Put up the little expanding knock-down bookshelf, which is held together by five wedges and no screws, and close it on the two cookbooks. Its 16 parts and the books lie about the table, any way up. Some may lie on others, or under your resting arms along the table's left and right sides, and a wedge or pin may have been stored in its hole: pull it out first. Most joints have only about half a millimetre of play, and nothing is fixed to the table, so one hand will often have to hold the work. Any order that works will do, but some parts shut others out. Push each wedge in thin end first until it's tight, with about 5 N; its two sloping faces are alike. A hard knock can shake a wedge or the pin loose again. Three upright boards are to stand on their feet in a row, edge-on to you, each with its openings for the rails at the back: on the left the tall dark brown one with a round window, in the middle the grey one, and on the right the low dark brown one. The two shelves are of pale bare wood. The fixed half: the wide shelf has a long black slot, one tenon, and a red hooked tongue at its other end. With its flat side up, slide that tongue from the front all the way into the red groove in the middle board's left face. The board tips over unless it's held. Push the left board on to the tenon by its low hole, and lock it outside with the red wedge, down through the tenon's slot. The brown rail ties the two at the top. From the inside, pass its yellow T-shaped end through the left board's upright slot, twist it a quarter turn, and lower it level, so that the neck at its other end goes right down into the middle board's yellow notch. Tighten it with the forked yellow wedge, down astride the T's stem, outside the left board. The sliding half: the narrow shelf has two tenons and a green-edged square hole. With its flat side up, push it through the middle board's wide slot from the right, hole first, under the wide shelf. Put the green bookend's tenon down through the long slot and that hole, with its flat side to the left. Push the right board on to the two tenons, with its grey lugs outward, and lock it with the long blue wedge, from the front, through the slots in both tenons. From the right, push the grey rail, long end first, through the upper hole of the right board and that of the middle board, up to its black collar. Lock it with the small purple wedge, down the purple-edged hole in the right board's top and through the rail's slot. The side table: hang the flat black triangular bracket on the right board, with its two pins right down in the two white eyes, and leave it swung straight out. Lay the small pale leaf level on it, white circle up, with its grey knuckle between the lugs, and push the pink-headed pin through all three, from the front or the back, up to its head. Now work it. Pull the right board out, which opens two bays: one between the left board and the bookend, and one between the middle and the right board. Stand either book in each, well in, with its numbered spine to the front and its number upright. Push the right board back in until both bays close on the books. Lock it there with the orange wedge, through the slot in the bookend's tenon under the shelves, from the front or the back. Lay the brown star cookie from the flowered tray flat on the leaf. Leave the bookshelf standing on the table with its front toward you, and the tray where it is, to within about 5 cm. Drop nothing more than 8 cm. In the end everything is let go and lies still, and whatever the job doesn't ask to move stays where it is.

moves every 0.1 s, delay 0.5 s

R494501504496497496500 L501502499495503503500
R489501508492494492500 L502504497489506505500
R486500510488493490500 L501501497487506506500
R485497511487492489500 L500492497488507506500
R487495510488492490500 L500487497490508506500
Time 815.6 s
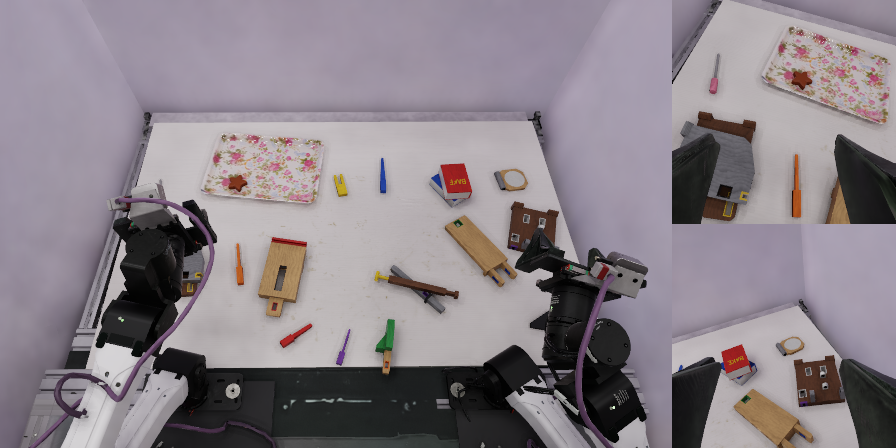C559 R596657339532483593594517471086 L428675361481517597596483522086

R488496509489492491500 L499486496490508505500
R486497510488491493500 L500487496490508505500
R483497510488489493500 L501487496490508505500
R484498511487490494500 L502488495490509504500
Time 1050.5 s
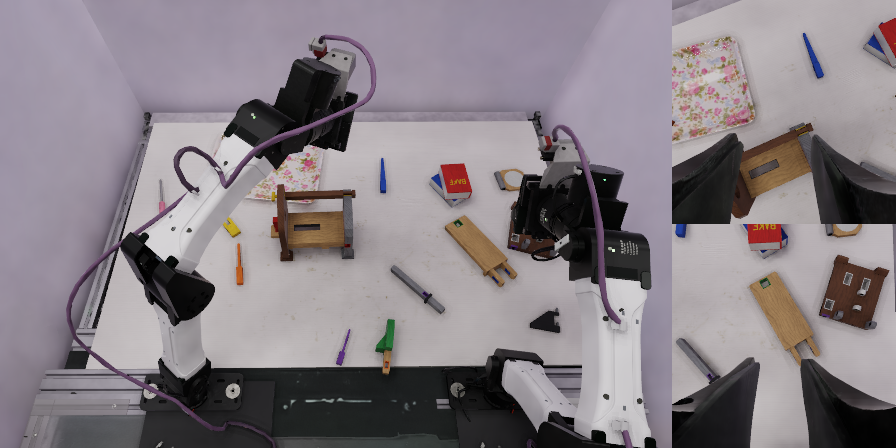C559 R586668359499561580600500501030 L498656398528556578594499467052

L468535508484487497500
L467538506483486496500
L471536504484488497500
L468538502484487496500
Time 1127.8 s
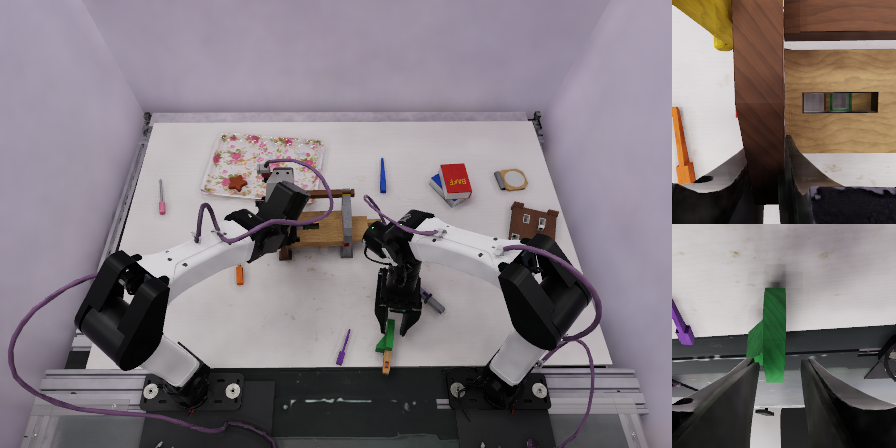C559 R531726323497597475599500486030 L471716379496570571600500505014

R498501500
hold
hold
R500500499499500500470
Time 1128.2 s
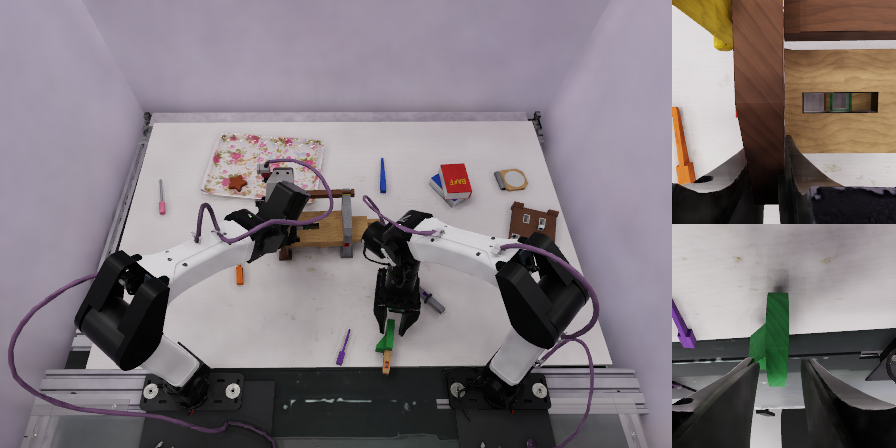C559 R531727324497597475599500486030 L471716379496570571600500505014

R500500499499500500470
R500500499499500500481
R500500499499500500487
R500500499499500500487
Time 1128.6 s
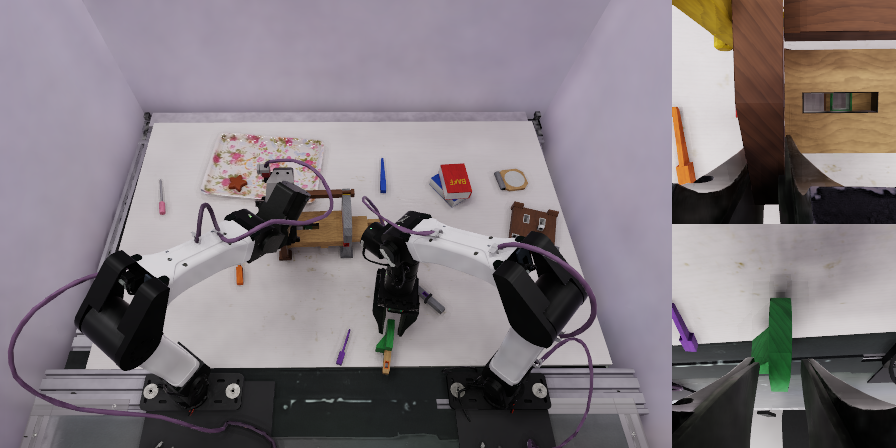C559 R530727324496597475599500486030 L471716379496570571600500505014

R500500499499500500487
hold
hold
hold
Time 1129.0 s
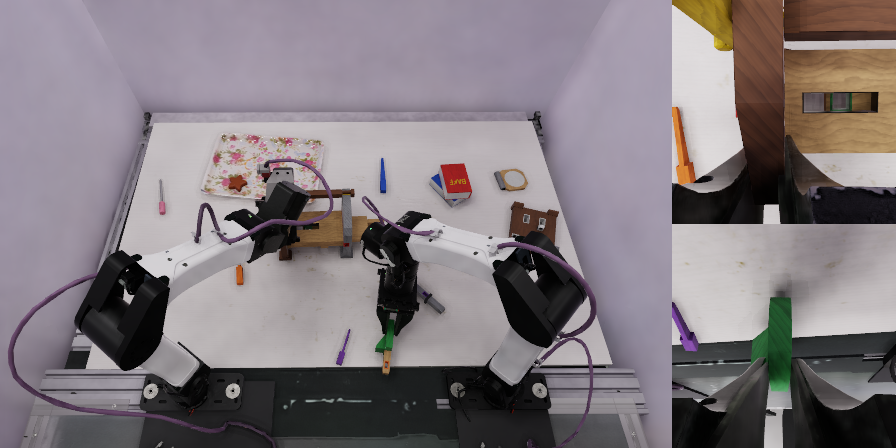C559 R530727324496597474599500486014 L471716379496570571600500505014

hold
L500501499500499500527
L499501498499499500527
L498498495499499501520
L495495493
L495491489
L494488487498498502500
L495482484498498502500
L494478482499497502500
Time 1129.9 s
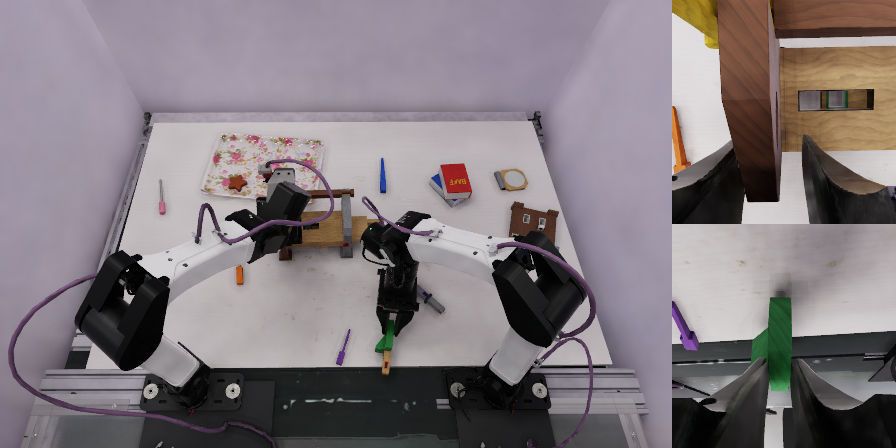C559 R530727323496596474599500485014 L472716378498570571600499504040

R503484497499499498490 L489476477496497505500
R506469494497498497490 L483476473493497508500
R500451503501492502490 L488473477492501508500
R492438514506487509490 L493473480491505507500
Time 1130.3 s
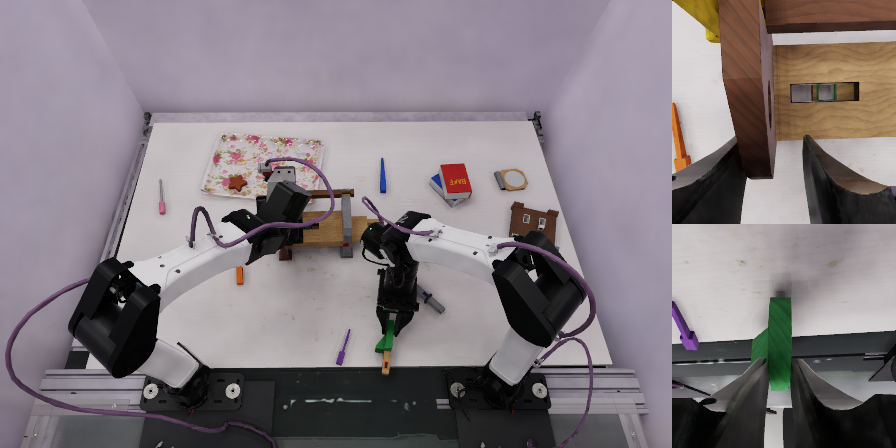C559 R530727323496596474599500485014 L473711377500570572600498503040

R490442518509485512490 L496484484491507507500
R493451515509485512490 L497495487490508507500
R497461511509486510490 L497505488490510508500
R498463511509487511490 L499508490490511509500
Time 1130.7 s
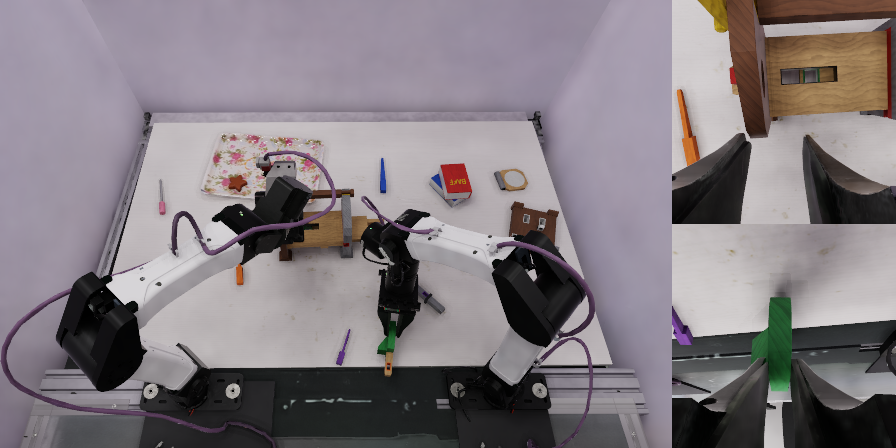C559 R531723323499596471599497486014 L475699371502570571600496500040

R495457517513485514490 L502506494491513508500
R493451522516483516490 L505505496490516508500
R495458519514486514490 L502509496491512508500
R497456519515485514490 L503510496491514508500
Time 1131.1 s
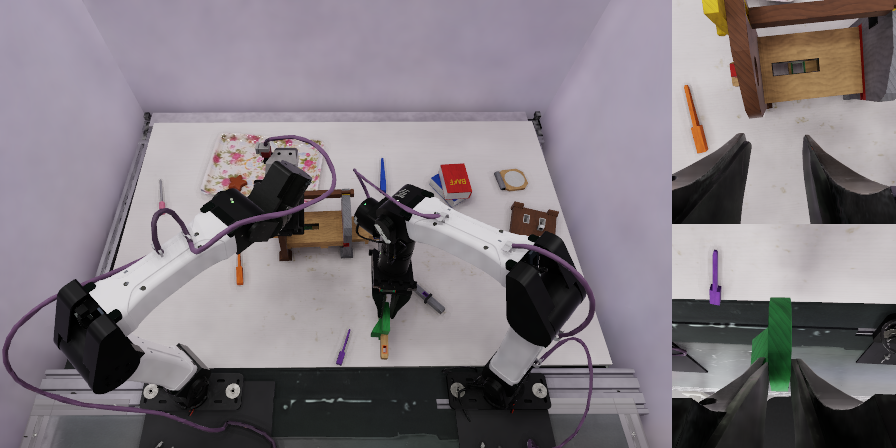C559 R526712328493597476600506498014 L477691369507572570600495495040

R499456518516484514490 L502511496490515508500
R498449521519482515490 L505510498490518507500
R497446523522480517490 L506509500490519506500
R499445522523479516490 L505510500491519506500
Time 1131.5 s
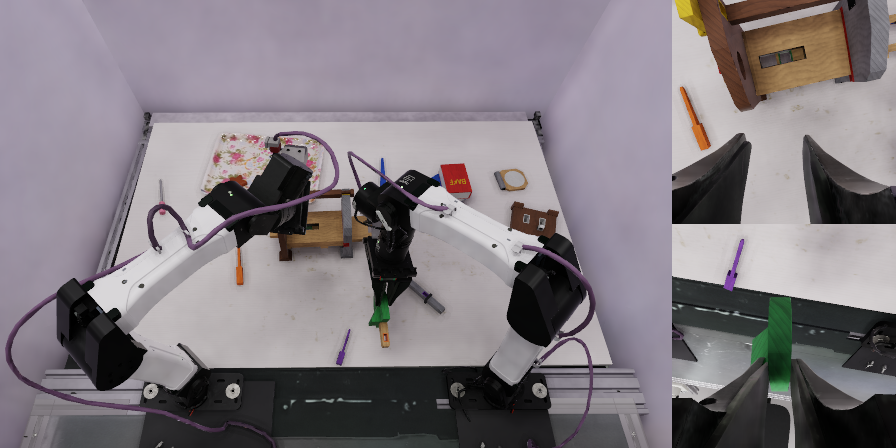C559 R524703332487597481598515511014 L480688368514574565598496483040

R501445520523479515490 L505511499491520506500
R503444520524479515490 L506511499491520505500
R504444519525479514490 L507511500492520504500
R505445517526479513490 L507511501492521503500
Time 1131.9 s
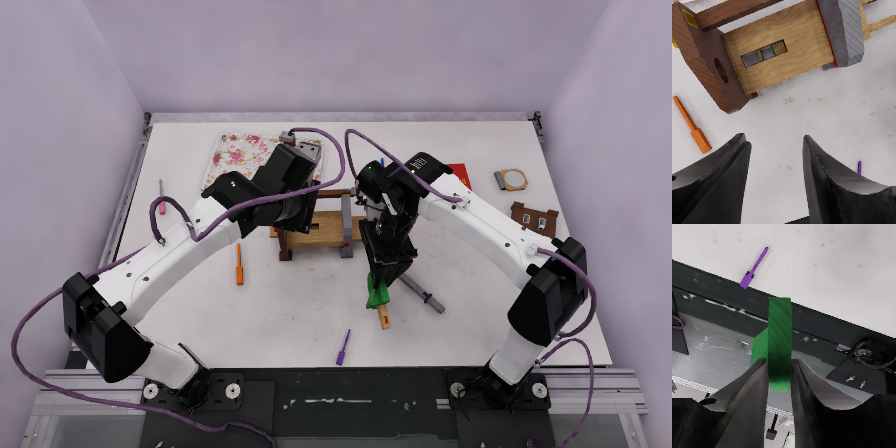C559 R522694337479597489593524527014 L483686367522577559595497469040

R506445516527480513490 L507511500493521502500
R505456511522485511490 L503512500493516503500
R507457510522486510490 L503512500494515502500
R507458509521487509490 L503513500494513502500
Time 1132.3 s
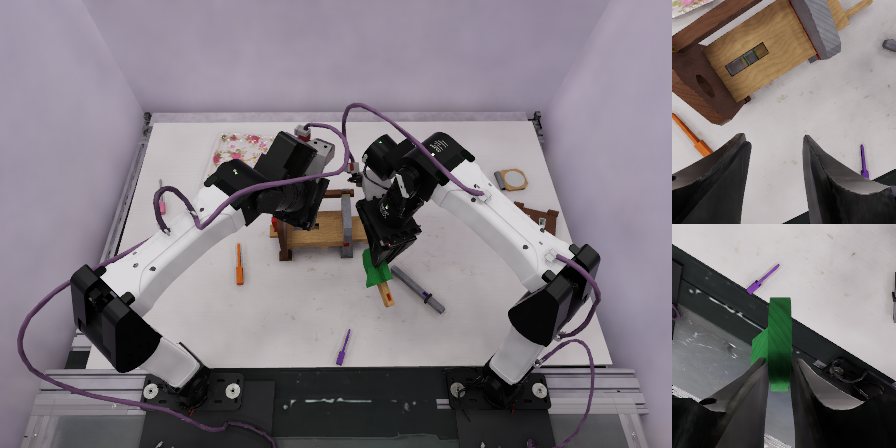C559 R521682343469595500584528547014 L487685368531580552588496453040

R506457510522488509490 L503513501494513501500
R505462508519491509490 L501513501495510502500
R505466507517492508490 L500513501495509502500
R505467506516493508490 L499512501495507502500
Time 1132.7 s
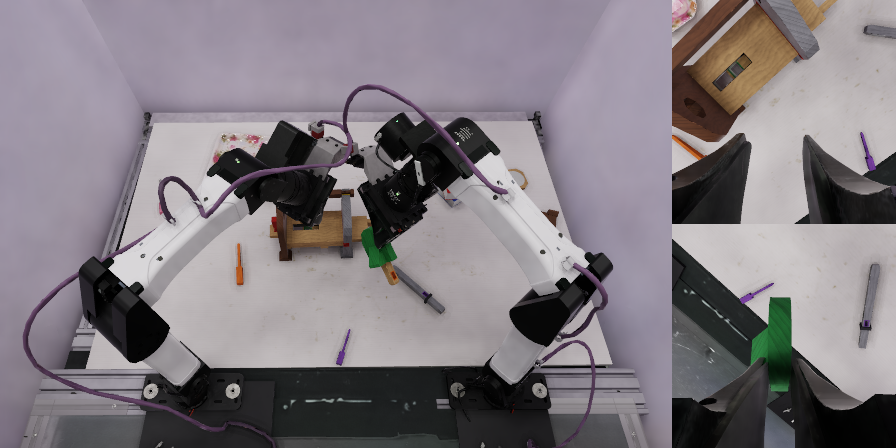C559 R522672347460591509571525566014 L491684369541580543578494437040

R504465507516494508490 L499512502495507502500
R504467506516494508490 L498513502495506502500
R504468505516495508490 L498514502495506502500
R505470506515495507490 L498514501495506502500
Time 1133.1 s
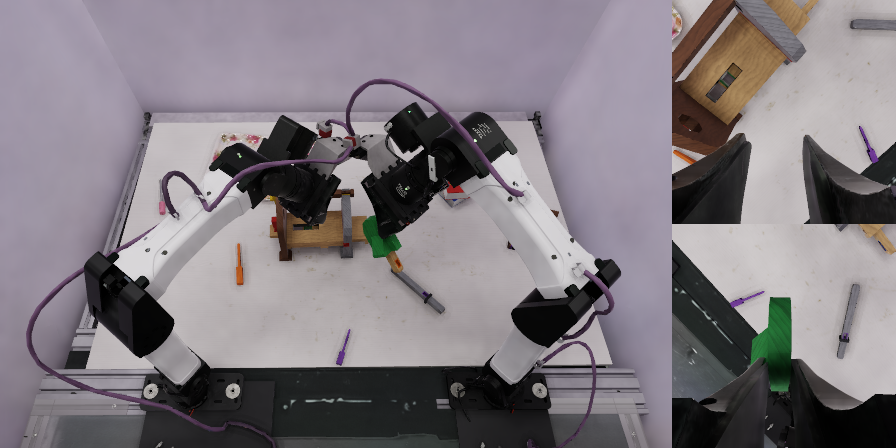C559 R522667348456589514564520574014 L493684369546580538571492430040

R505468506516495508490 L499513502495506502500
R504468506515496508490 L498513501495505502500
R503471504513497508490 L496513501495503502500
R503474503512498507490 L495514500495502503500
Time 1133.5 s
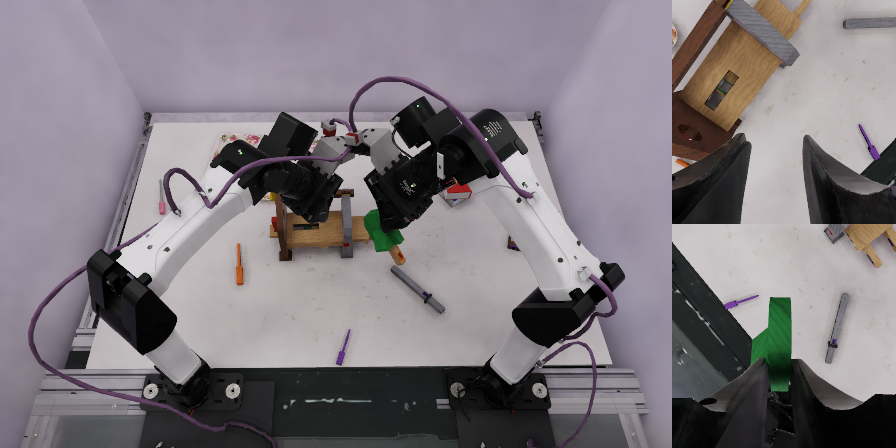C559 R523663349453587517559517579014 L494683369550579535567491426040

R503475503511499507490 L494514501495501503500
R503476503511499507490 L494514501495501503500
R503476503510500507490 L495513501495500503500
R502477503510500507490 L497509499497500502500
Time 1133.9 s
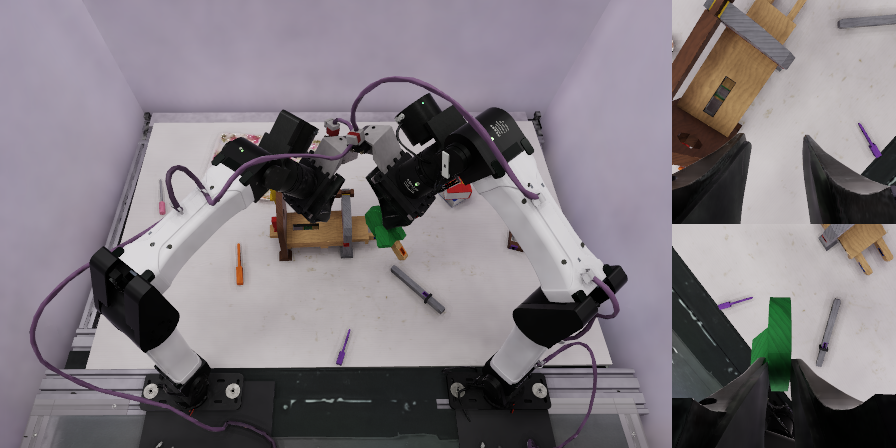C559 R523661350452586519556514582014 L495683370552579533563491423040

R499482504508500506490 L499504498
R497491505505500503490
R496500506
R496504505
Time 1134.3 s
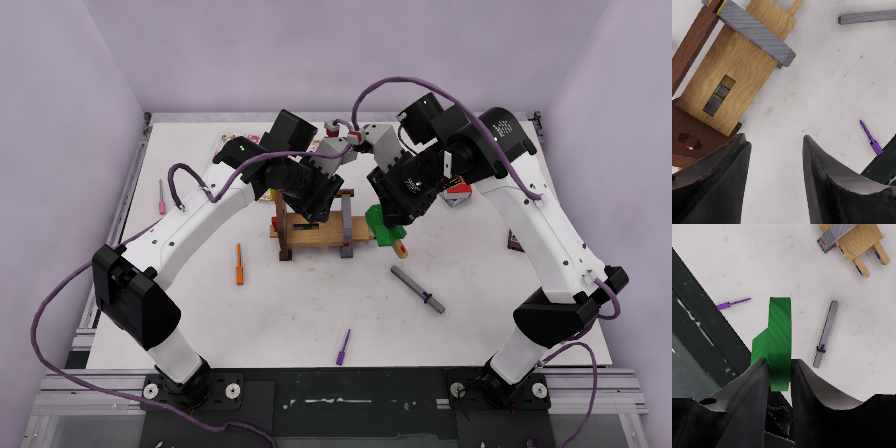C559 R524660350451585520555513582014 L494685370551580531563490423040

R497505504
R498506503
R498506503
R499504501
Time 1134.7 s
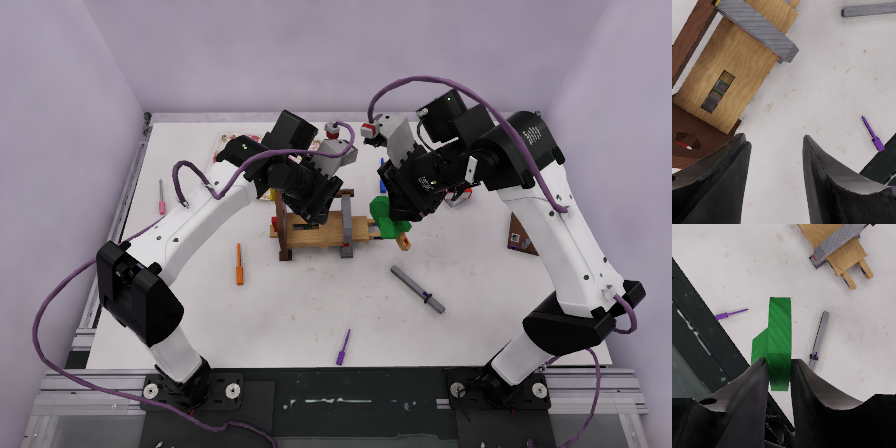C559 R525654350446580527555509583014 L494687370550581529563489423040

R500502500
hold
hold
R503489501507496501490 L504499501500505498500
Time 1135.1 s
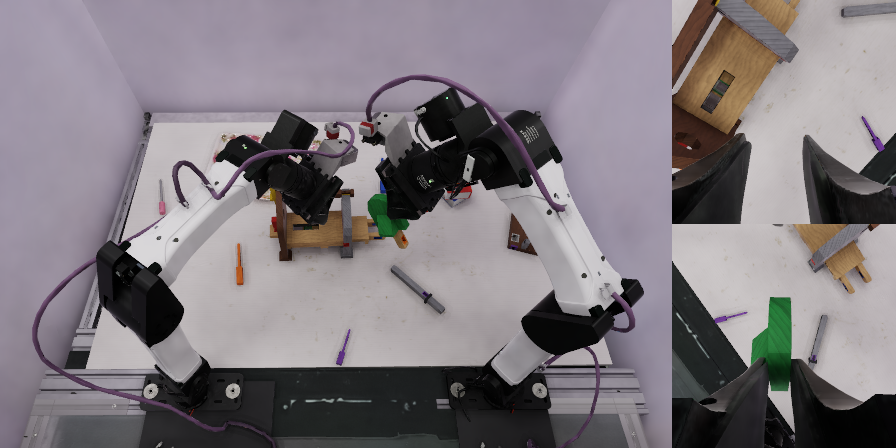C559 R524654351446580527555509583014 L494687370550581529563489423040

R506478504514491502490 L508498503500511496500
R508467506521488503490 L512496505500515493500
R510459507526486504490 L515496509501518492500
R512463504525488504490 L517496512501518490500
R513467500524490505490 L518496513502519489500
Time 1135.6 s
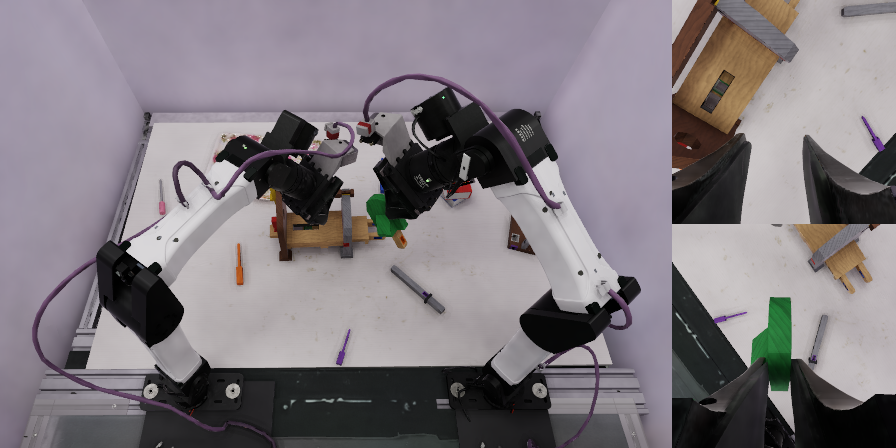C559 R524655351446580526554509583014 L494687370550582529563489423040

R514488495519492503490 L518495513503519488500
R514510492513493501490 L519493515504519487500
R509515495508495500490 L520491516505518485500
R502507502506497501490 L520491517505518484500
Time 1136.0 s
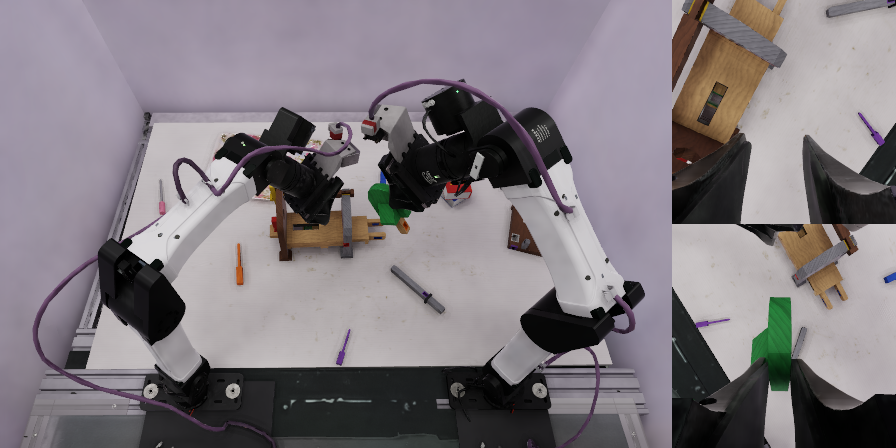C559 R525647354441573534545495589014 L496686370558578521551485415040

R496497507505498502490 L519491516505517483500
R496498506503498502490 L519490517506516483500
R498500503 L518489515506516482500
R499501502 L518487515507515481500
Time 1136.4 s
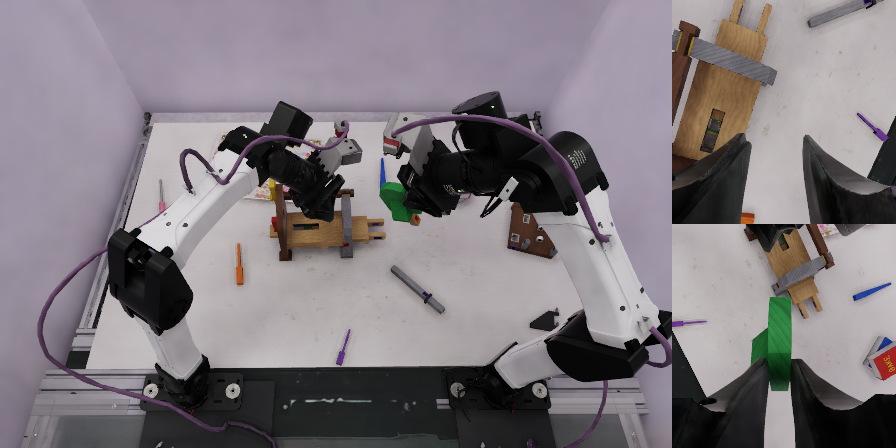C559 R530647351438568539540484590014 L499687372567573513538482409040

R499502501 L517485514507514480500
R499502500 L516483512507514480500
L516483509507513480500
L515484506507513481500
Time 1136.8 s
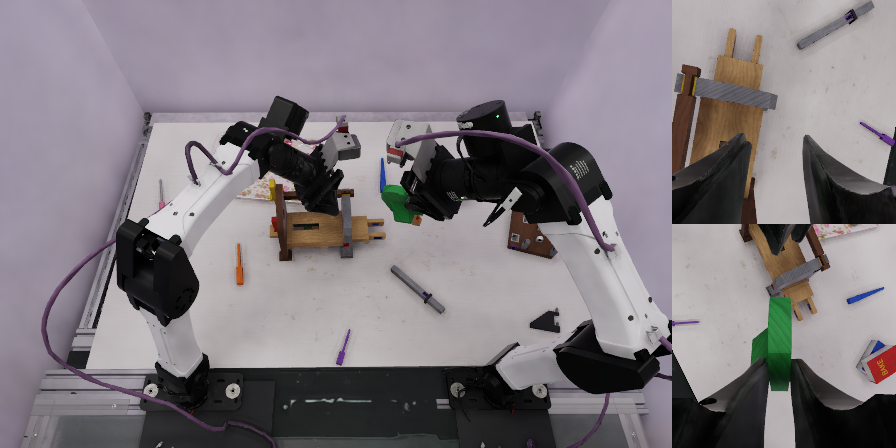C559 R530647351437566541538480590014 L502686375577564505522480405040

L515483503507513481500
L513484499506513482500
L512483496506513482500
L511480493506513482500
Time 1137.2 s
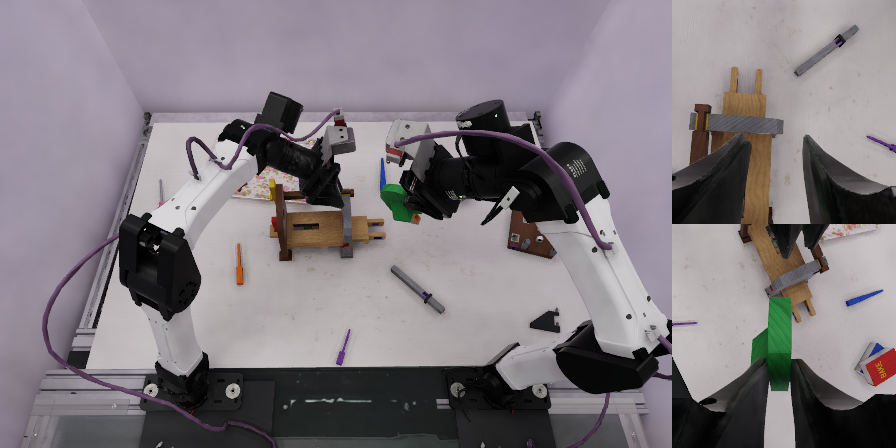C559 R529648352437566541538480590014 L506683378586551499509484402040

L510474489507513481500
L509468485508514481500
L508461479509515480500
L507455474510516480500
